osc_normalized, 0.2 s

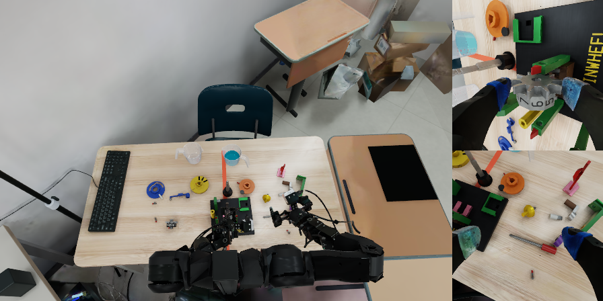R 262 -224 202, 68 32 -66, 42 -91 0, 91. L 245 -31 103, 58 -23 -78, -81 -4 -59, 56. Camera -87 -10 1242, 50 0 -87, -3 -100 -2

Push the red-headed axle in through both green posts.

[0.000, 0.000, 0.000, 0.000, 0.000, 0.000, -1.00, 0.001, -0.009, -0.022, 0.000, 0.000, 0.000, 0.08]
